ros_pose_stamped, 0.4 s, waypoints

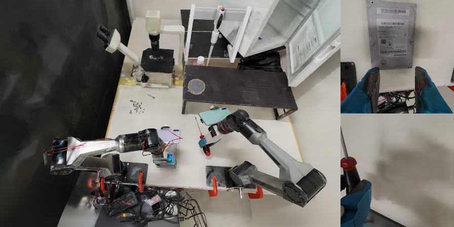R 136 -141 79, 6 15 -99, 38 -92 -12, 29. L 36 52 74, 2 -17 -98, 1 -98 17, 64. Camera -124 40 899, 46 1 -89, 5 -100 2
right_pose: {position: {x: 0.1361, y: -0.1407, z: 0.0792}, orientation: {x: -0.978, y: -0.192, z: -0.045, w: 0.069}}
right_gripper: {position: 0.0294}
left_pose: {position: {x: 0.0362, y: 0.0518, z: 0.0736}, orientation: {x: 0.996, y: 0.008, z: 0.011, w: 0.087}}
left_gripper: {position: 0.0643}

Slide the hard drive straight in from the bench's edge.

right_pose: {position: {x: 0.1058, y: -0.1098, z: 0.0812}, orientation: {x: -0.991, y: -0.056, z: 0.002, w: 0.118}}
right_gripper: {position: 0.0000}
left_pose: {position: {x: 0.1004, y: 0.0980, z: 0.1114}, orientation: {x: 0.982, y: 0.050, z: 0.092, w: 0.158}}
left_gripper: {position: 0.0639}
